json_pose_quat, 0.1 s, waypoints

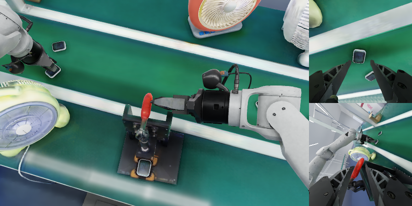R 341 67 265, -7 96 -26, 41 -21 -89, 35. L 463 482 40, 19 -6 -98, 27 96 0, 57. Camera 113 7 823, 37 10 -92, 27 -96 0
{"right": {"position": [0.341, 0.067, 0.265], "rotation": [0.599, -0.772, -0.188, -0.098], "gripper": 0.035}, "left": {"position": [0.463, 0.482, 0.040], "rotation": [0.101, 0.138, 0.985, -0.015], "gripper": 0.057}}

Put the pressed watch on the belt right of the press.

{"right": {"position": [0.337, 0.017, 0.274], "rotation": [0.598, -0.773, -0.186, -0.097], "gripper": 0.036}, "left": {"position": [0.464, 0.482, 0.040], "rotation": [0.102, 0.139, 0.985, -0.017], "gripper": 0.058}}
